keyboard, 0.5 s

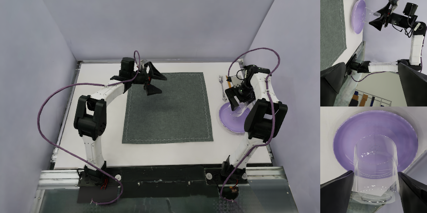R 430 839 507, -2 99 10, 92 -2 38, 72. L 13 743 565, 95 28 17, 25 -96 14, 91. Camera 953, 1 86 51, 100 -1 0

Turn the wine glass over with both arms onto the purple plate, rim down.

R> d6 f3 s1 k2 l1 x32
